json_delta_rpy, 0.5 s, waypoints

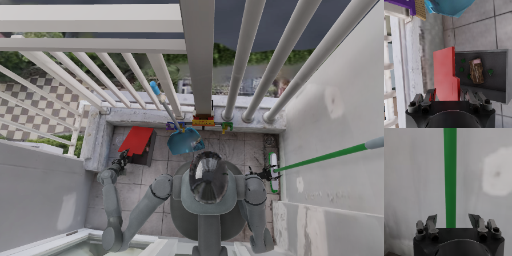R 131 -479 294, 31 -92 -25, -95 -32 0, 62. L 218 558 330, 65 -7 -76, -75 8 -65, 44. Camera -11 6 1834, 26 7 -96, 4 -100 -7

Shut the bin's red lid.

{"right": {"position": {"x": 0.4, "y": 0.2, "z": -0.2}, "rotation": {"roll": 0.0, "pitch": 0.0, "yaw": 0.1}}, "left": {"position": {"x": -42.0, "y": 5.1, "z": -62.9}, "rotation": {"roll": -0.5, "pitch": -3.6, "yaw": 0.4}, "grip": 0.45}}
